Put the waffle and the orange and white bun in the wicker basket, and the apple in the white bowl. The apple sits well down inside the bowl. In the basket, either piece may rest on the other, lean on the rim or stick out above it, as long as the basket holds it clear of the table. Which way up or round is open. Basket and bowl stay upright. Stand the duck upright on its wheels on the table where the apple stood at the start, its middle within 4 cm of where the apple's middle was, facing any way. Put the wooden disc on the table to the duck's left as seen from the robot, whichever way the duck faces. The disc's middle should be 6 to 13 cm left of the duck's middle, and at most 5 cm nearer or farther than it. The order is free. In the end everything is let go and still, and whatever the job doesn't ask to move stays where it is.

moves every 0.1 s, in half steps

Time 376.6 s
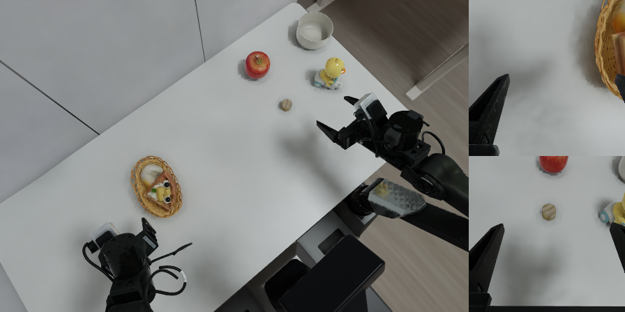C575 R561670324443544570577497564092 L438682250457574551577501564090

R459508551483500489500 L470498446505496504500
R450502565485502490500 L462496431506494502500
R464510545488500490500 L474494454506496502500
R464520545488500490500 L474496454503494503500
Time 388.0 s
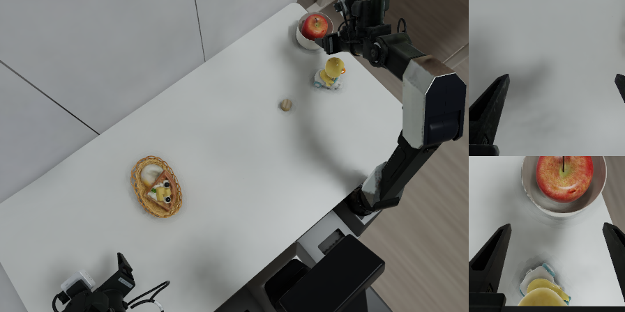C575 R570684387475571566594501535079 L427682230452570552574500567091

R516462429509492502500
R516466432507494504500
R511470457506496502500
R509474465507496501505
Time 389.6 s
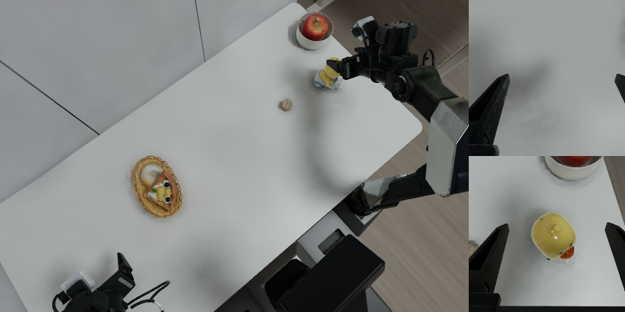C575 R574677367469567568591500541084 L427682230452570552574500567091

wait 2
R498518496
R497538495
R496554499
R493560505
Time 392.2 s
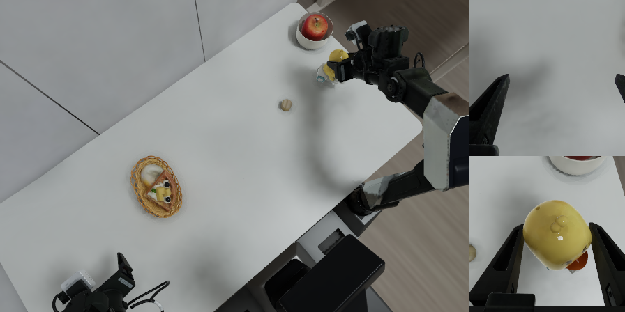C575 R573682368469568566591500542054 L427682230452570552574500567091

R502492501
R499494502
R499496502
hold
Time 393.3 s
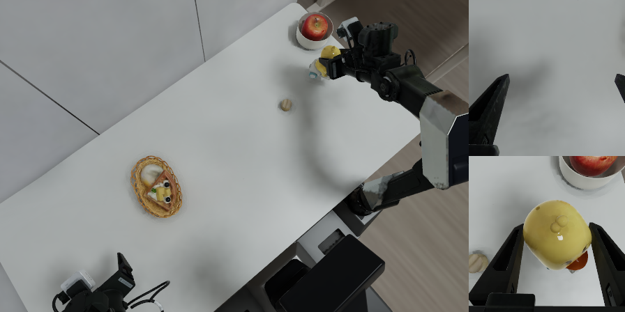C575 R565680370467566567590499544054 L427682230452570552574500567091

R420518511497488500490
R418520509497488500490
R417520511496490499490
R419518512496490499490
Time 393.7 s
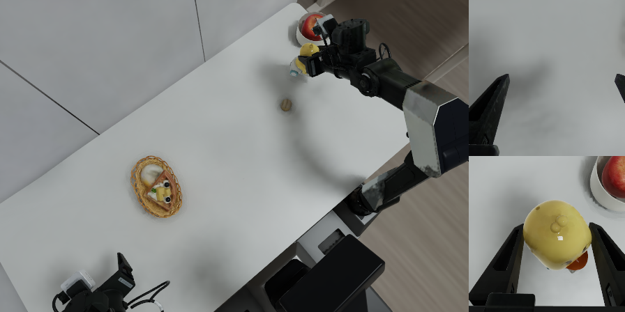C575 R551680372463565566587500550054 L427682230452570552574500567091

R417520511496488499490
R418524509494488498490
R421524509494490498490
R420526511497490497490
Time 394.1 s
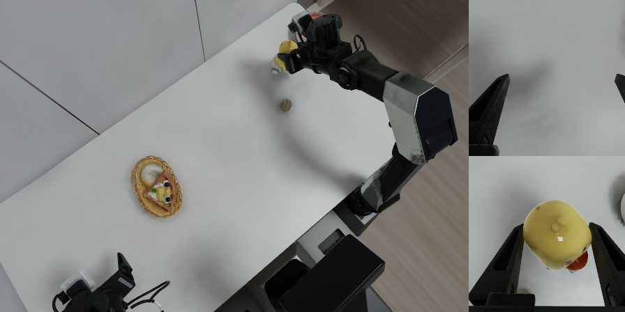C575 R537681374458566563584500555054 L427682230452570552574500567091

R418528509497490497490
R430528508494492498490
R438532508494494498490
R449534507495494496490
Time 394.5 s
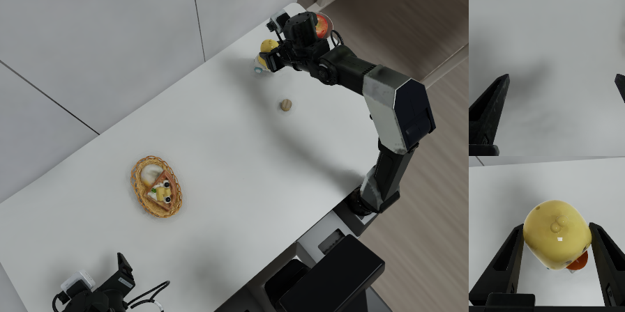C575 R524683376456566561581500559054 L427682230452570552574500567091

R454532505497492497490
R469528502497494497490
R477528502
R483530501497496497490
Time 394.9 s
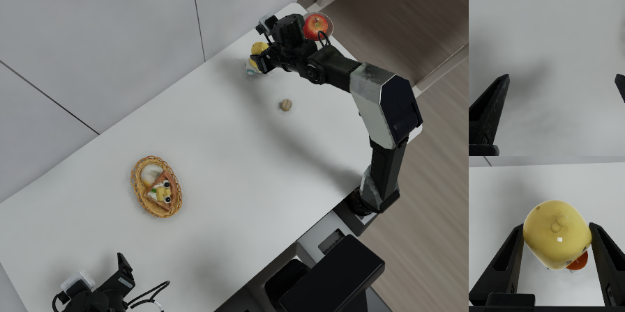C575 R519686377454567559579500561054 L427682230452570552574500567091

R484526500
R487526500498496499490
R490522499
R494526498
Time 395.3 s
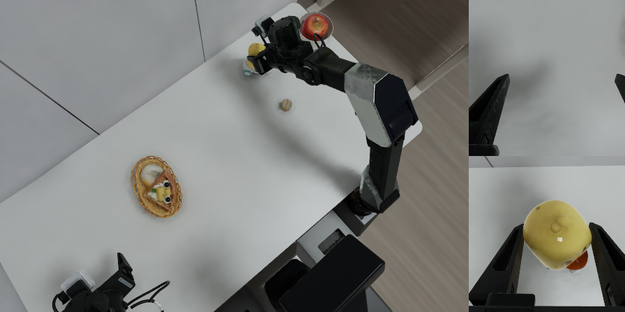C575 R517688377454566559578500562054 L427682230452570552574500567091

R497526497
R498526496
R500520497497498497524
R500516497496498499524
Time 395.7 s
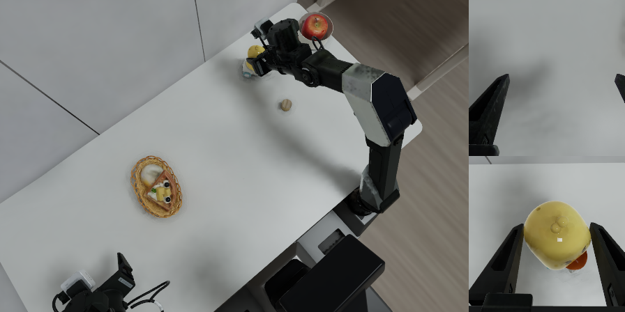C575 R517690377453566559578500562065 L427682230452570552574500567091

R500512497496498499521
R500510497
R500510497
R500512497
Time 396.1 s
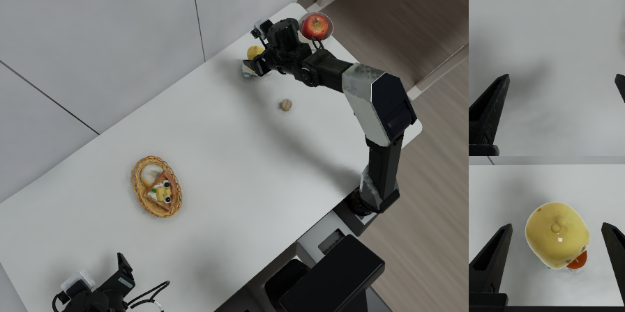C575 R517690377453566558578500563077 L427682230452570552574500567091

R500512497
R500508497
R501504498
hold
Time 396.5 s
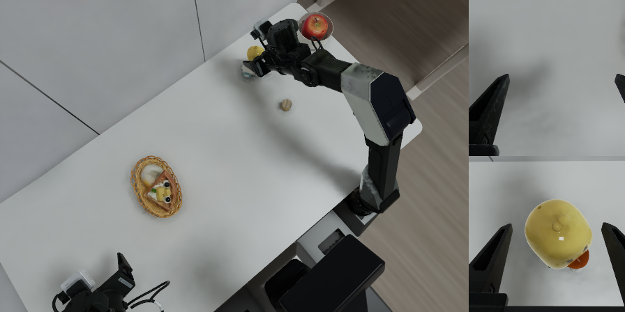C575 R517691377453567558578500563077 L427682230452570552574500567091

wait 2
R500478500
R500456500
R510434488500502500500
R522424471497504497500
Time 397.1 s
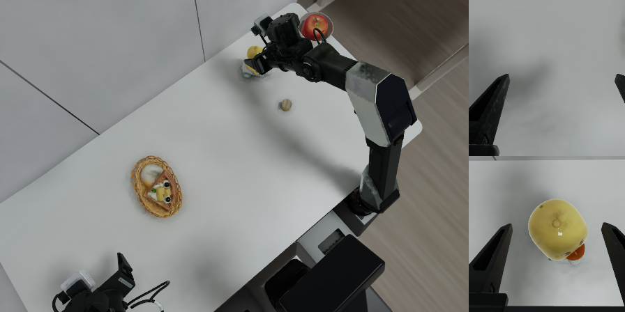C575 R518687375455570555578500563077 L427682230452570552574500567091

R536452455495506496495
R540478447497506497495
R541504443494506495500
R542512444494506495500
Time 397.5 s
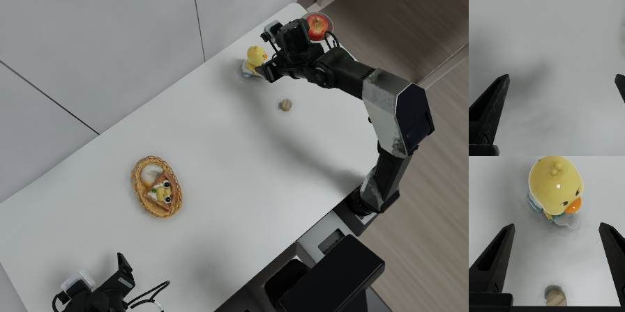C575 R525686366460575553580501559073 L427682230452570552574500567091

R542516444494506495500
R540516447495504496500
R540514447495504496493
R540516447495506496493
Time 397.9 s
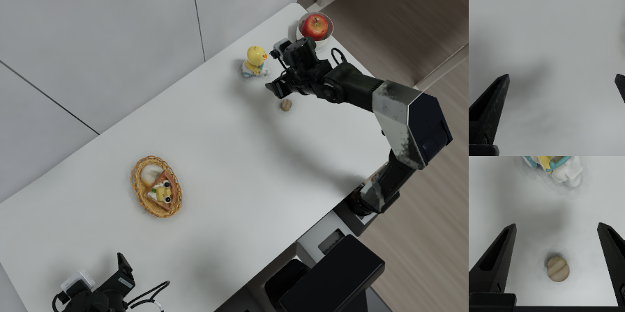C575 R533691356466580550583500556068 L427682230452570552574500567091

R537516450495506496500
R522504469
R518502476498502499500
R518504479498502499500
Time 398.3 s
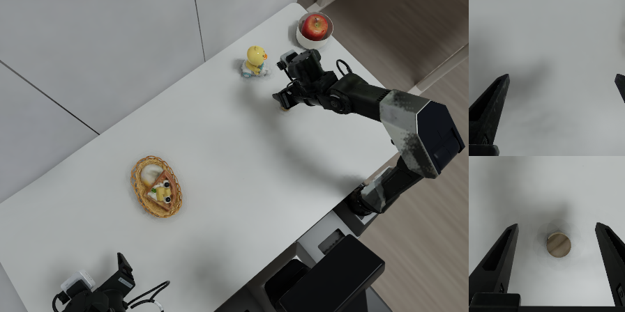C575 R538694350468582548584500555066 L427682230452570552574500567091

R519508477497504497500
R517506480
R511502483
R510502485498502499500
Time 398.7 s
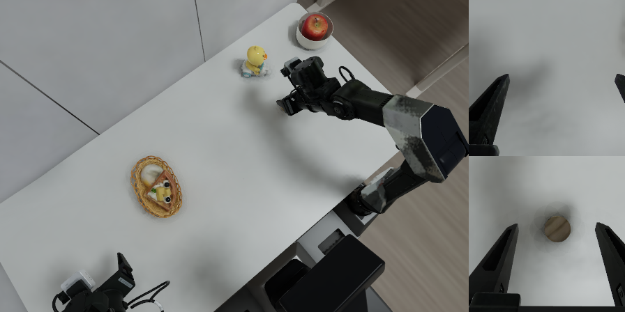C575 R541696346470583547585500553066 L427682230452570552574500567091

R510500488
R510502488
R510502488501502498500
R508500491
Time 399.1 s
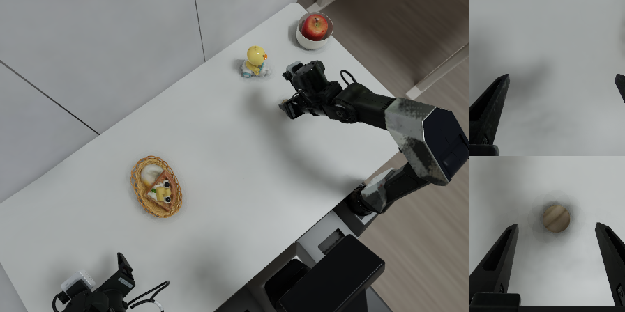C575 R543698344472584546585500552066 L427682230452570552574500567091

R504498495
hold
R500496500
R500496500
R500496500
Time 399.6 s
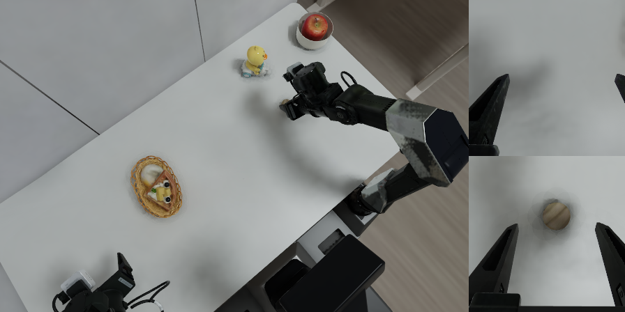C575 R543698344472584546585500552066 L427682230452570552574500567091

hold
hold
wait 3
R498524506
R494548510
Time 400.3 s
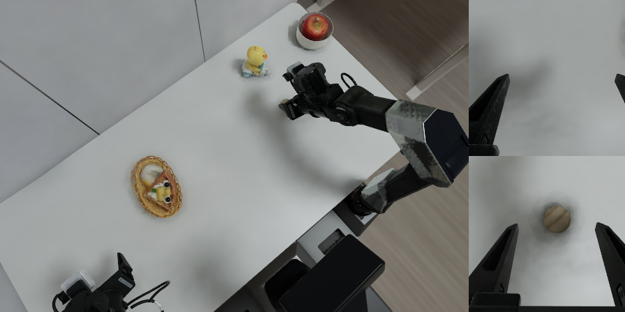C575 R542698344470583548585500552066 L427682230452570552574500567091

R497566510
R498572509494500495500
R499558507495500496500
R500544506
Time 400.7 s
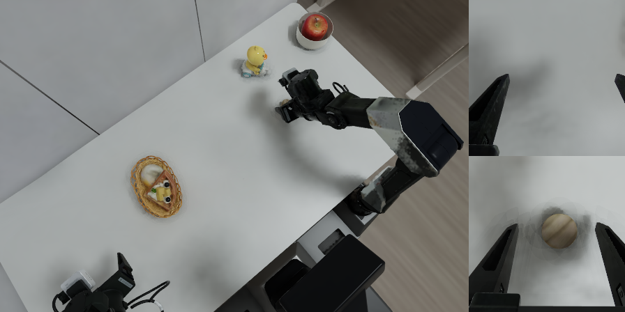C575 R541708346471583548585500552066 L427682230452570552574500567091

R503528503497500497460
R502514501497500497460
R502506501498500499460
R502504501498500499467
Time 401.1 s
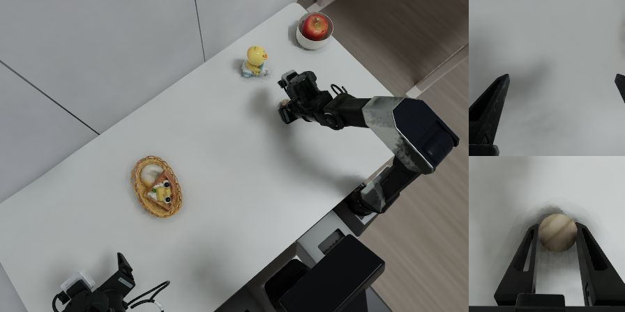C575 R541710346472583547586500552030 L427682230452570552574500567091

R500504503498500499471
R500504503498500499471
R500504500498500499471
R501486498
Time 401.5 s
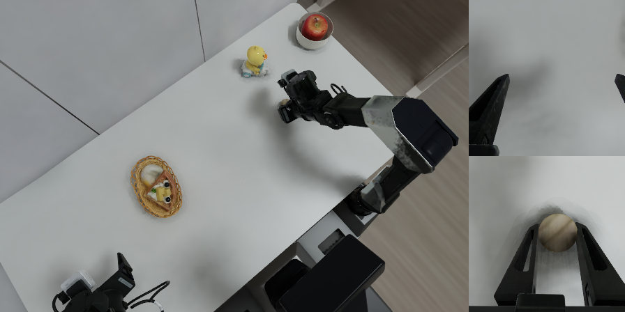C575 R541710346472584547586499552030 L427682230452570552574500567091

R501468498
R499442502
R496422505
R495440506505498507490
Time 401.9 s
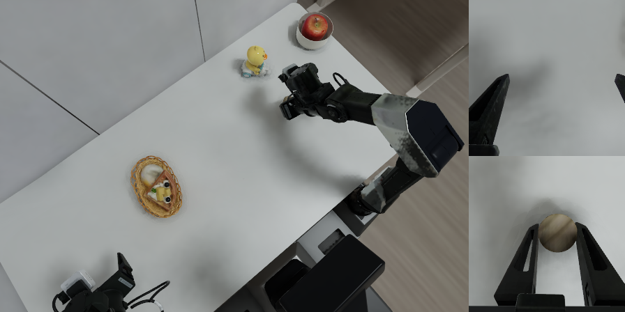C575 R542702346473585545585499552030 L427682230452570552574500567091

R496466505505498507490
R500488500
R500494500
R498496499
R498496499
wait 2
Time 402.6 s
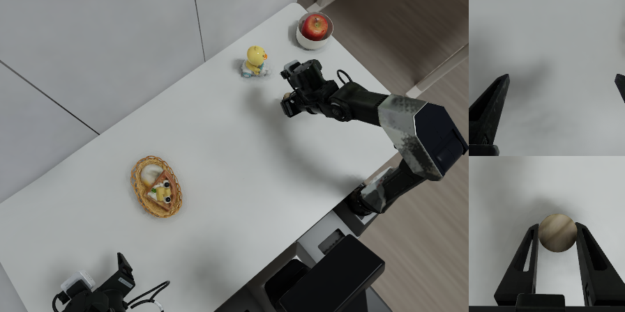C575 R541700347472584546585500552030 L427682230452570552574500567091

hold
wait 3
R472502511500502500490
R446506523500504500490
R424510530501504498490
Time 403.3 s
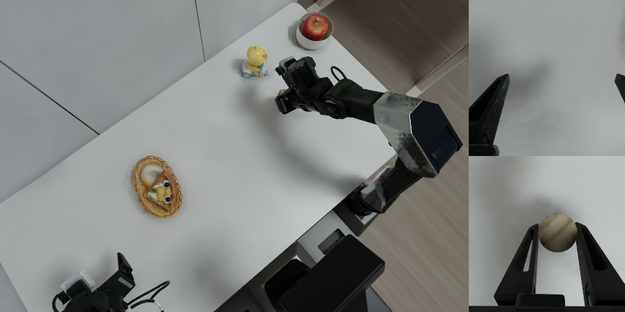C575 R536698349471583548586501550030 L427682230452570552574500567091

R423520529498504496490
R420524526495502496490
R442524519
R443526520498502496490
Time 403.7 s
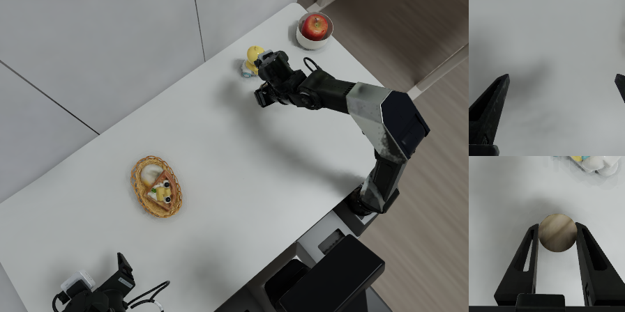C575 R523699353472583548587501548030 L427682230452570552574500567091

R440524525498504496490
R423520529
R446524520498502496490
R450532518497502495490
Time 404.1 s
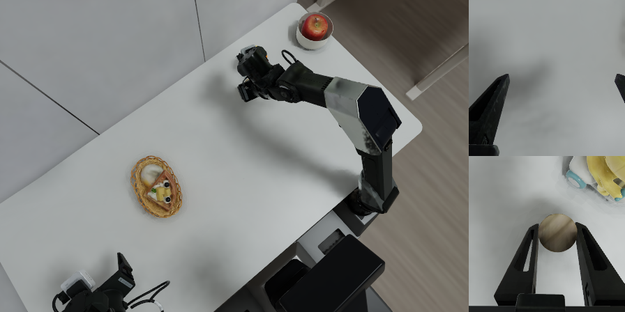C575 R512700358473583549588501547030 L427682230452570552574500567091

R450530518497504495490
R445526521
R460528513
R474536509498502496490
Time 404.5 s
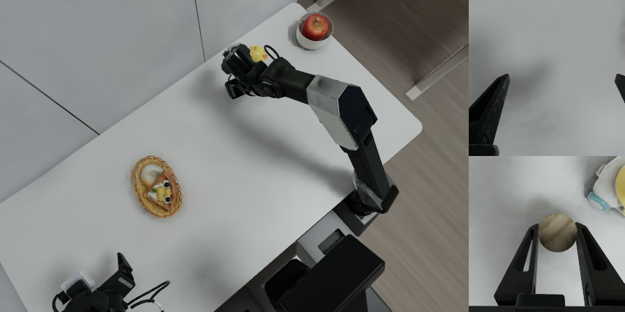C575 R504702361474583549589501545030 L427682230452570552574500567091

R481534507
R484530507500504497490
R484526507
R486522504
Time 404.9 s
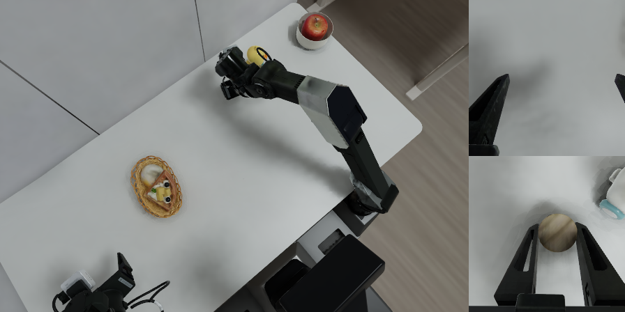C575 R501706362476584549590501544030 L427682230452570552574500567091

R492516503
R496516502
R499518502
R499520502
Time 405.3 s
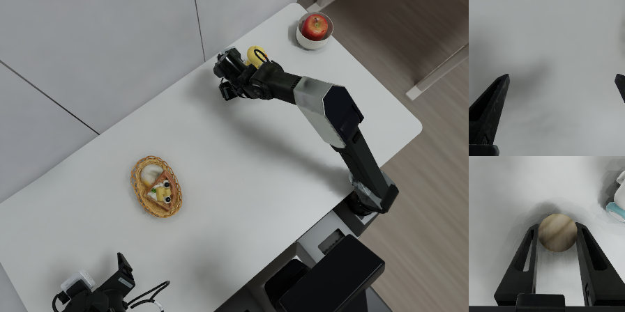C575 R501708362476584549590501544030 L427682230452570552574500567091

R500518500
R500512500500502500520
R500508500500502500520
R500504500501500498517
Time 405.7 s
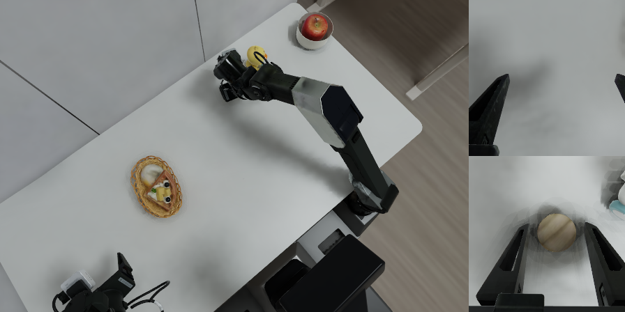C575 R501710362476584549590501543048 L427682230452570552574500567091

hold
hold
hold
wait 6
R500482500
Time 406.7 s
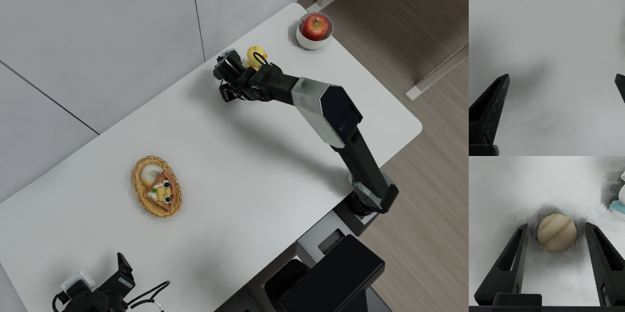C575 R501710362477584549590500543049 L427682230452570552574500567091

R500460500
R513436488499500502514
R531422473500500503514
R548416459502500504521
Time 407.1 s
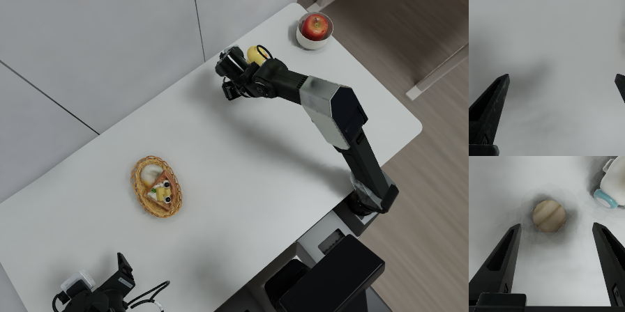C575 R505703359478585548590499543065 L427682230452570552574500567091

R557412449503500505514
R564414444503500505524
R564412444503500505517
R541434464503500505510
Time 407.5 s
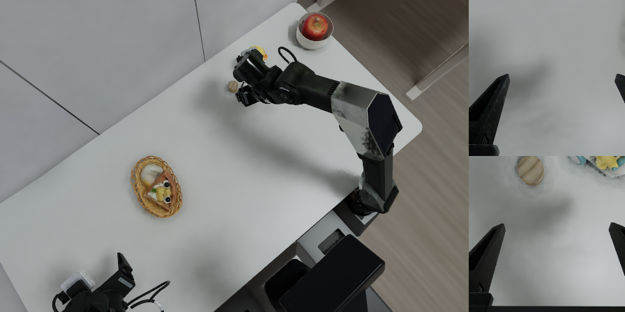C575 R515691349478585548590499543091 L427682230452570552574500567091

R517458486505500507500
R505480497
R504494498
R501496498
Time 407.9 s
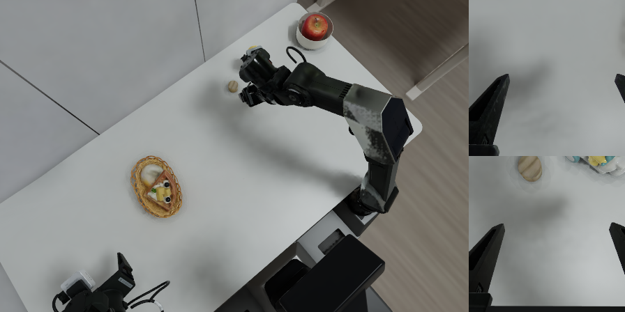C575 R517688348477584549590500543091 L427682230452570552574500567091

R500496500
R500496500
hold
hold
